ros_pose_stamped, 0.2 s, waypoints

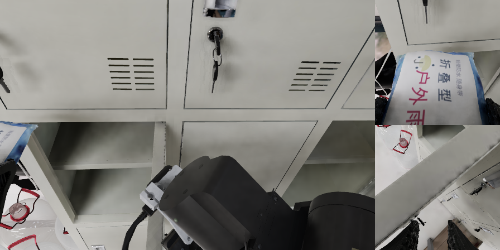R 220 13 387, 45 37 -81, 72 -69 8, 27. L 265 253 499, 91 -14 -39, -15 -99 0, 84. Camera 77 36 767, 68 -10 -73, -7 -100 7
right_pose: {position: {x: 0.2204, y: 0.0134, z: 0.3875}, orientation: {x: -0.871, y: -0.384, z: -0.294, w: 0.082}}
right_gripper: {position: 0.0272}
left_pose: {position: {x: 0.2646, y: 0.2535, z: 0.4991}, orientation: {x: 0.830, y: -0.059, z: 0.552, w: 0.042}}
left_gripper: {position: 0.0840}

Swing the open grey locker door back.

right_pose: {position: {x: 0.2324, y: 0.0738, z: 0.3854}, orientation: {x: -0.878, y: -0.371, z: -0.275, w: 0.123}}
right_gripper: {position: 0.0276}
left_pose: {position: {x: 0.2649, y: 0.2554, z: 0.4990}, orientation: {x: 0.830, y: -0.056, z: 0.553, w: 0.035}}
left_gripper: {position: 0.0782}
